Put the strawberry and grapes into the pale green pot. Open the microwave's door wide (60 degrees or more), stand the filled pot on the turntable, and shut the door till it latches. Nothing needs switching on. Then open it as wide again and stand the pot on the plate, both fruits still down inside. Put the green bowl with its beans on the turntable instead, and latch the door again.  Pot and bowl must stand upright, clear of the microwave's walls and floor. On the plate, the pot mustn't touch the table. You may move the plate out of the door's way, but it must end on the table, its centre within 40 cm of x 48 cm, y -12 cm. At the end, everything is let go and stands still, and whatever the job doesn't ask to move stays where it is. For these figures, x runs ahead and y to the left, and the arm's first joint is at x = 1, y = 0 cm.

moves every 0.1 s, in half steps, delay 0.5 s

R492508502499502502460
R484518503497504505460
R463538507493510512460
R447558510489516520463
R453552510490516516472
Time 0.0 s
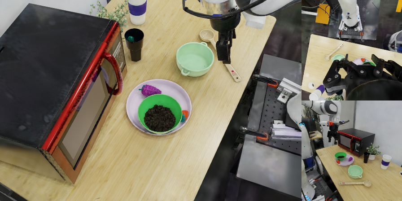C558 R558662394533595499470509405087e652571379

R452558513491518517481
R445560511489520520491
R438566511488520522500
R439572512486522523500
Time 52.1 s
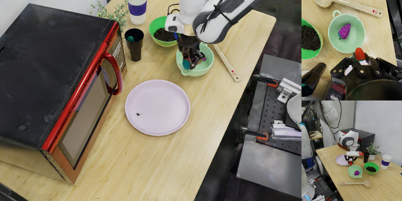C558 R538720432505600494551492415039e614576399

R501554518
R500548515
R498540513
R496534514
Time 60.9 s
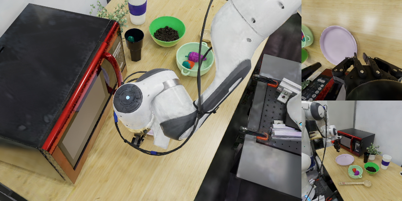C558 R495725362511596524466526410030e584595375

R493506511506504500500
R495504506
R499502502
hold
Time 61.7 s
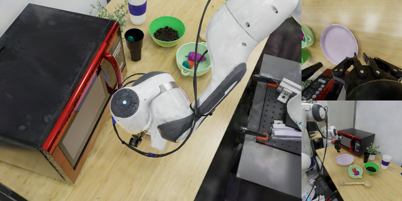C558 R494727364511596527464529411030e582597374

R504516505
R508536512
R510556518
R508568520
R506572521
R505558517
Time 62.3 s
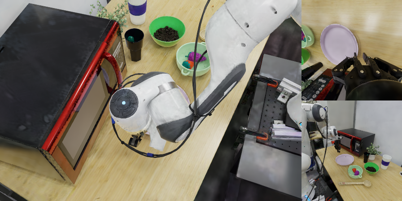C558 R494727364511595528464530412030e582598374

R504540513
R500522508
R499508504495498506500
R499504502495498506500
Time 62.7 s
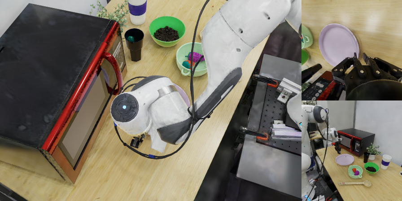C558 R495735366513595529464531412030e580600374

R501502504
R503502503497500503470
R504502505497500503470
R504502505497500503473
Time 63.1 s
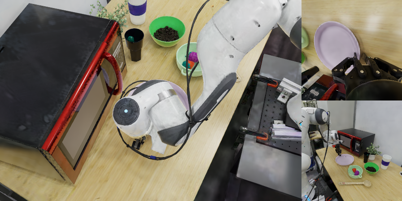C558 R496739367513595529465532412030e577603374

R506500505498500501483
R505496503498500501492
R506496500498500501495
R504496499500498500495
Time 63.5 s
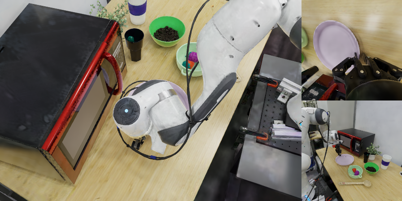C558 R495740367512595528464531412017e577603374

R504496499500500500495
hold
hold
hold
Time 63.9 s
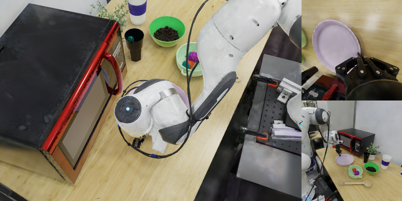C558 R495740368511596527464529411005e578602375

hold
R501494498
R504490499
R518482499
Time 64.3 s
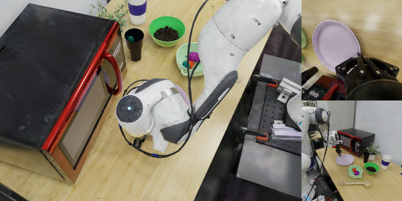C558 R496740368511596527464529411005e578601375

R531476499
R560476498
R583478498
R572484497
R579484499
R584486499
R579488499
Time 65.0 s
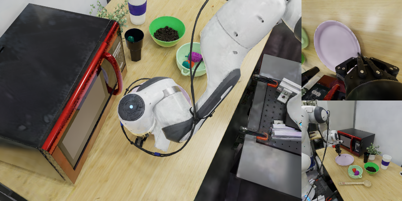C558 R499738368511596527464529411004e580599375

R577490497
R566490496
R556492498
R546492499
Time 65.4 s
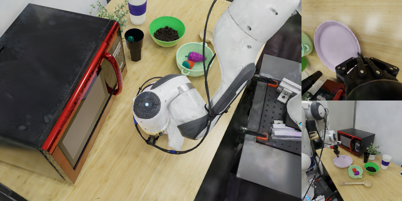C558 R510737368512596526464529411004e586593376

R529492498
R520496498
R513498496
R511502496
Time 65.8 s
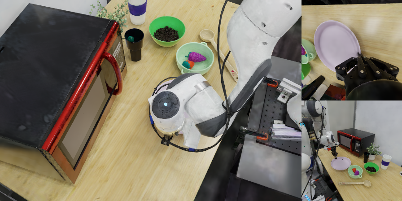C558 R521737368512596526464529411004e591589376

R511504496
R510502497
R507506496
R505508496
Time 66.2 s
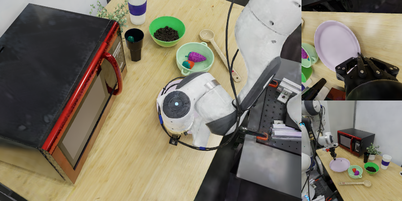C558 R526737368512596526464529411004e593587377

R501508496
R499506496
R496506495
R494504495
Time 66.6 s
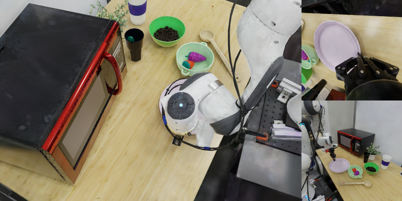C558 R529738368512596527465529411004e594586376

R494504495
R494504495
R494504495
R497504497
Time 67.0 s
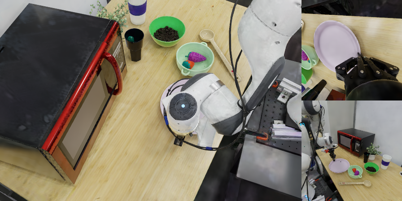C558 R529739368512596527465530411004e594586376

R497504497
R498504499
R496504499
R496504499
R498504499
R498504499
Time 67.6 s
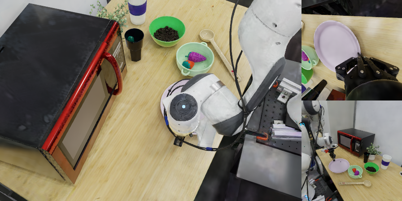C558 R529739368511596527464530412004e594586376

R498504499
R498504499
R496504499
R496504499
R496502499
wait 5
R498498501500498500519
R498496501500498500519
R500496500500498500518
R502494501499500498510
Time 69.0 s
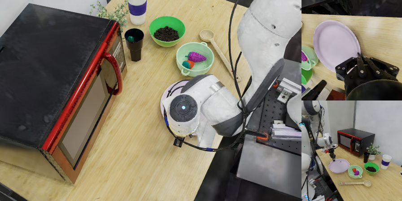C558 R529739368511596527464529411005e593587376

R504482499
R503470495
R494438495499498498536
R489408497498498499536
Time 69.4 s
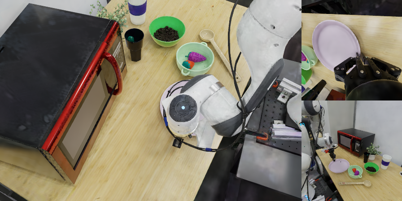C558 R528739367511596527464529411023e593587376

R474380512494498502533
R465362530492498502524
R455358551489496505515
R447362566485496507507
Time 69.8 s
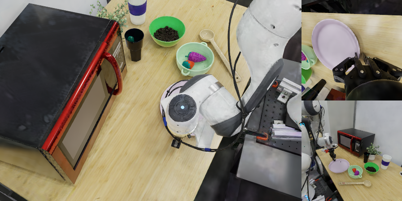C558 R527739367510596527464528411026e594586376

R443372574485496507500
R441380575485496505500
R439386573485494505500
R436388570483494505500
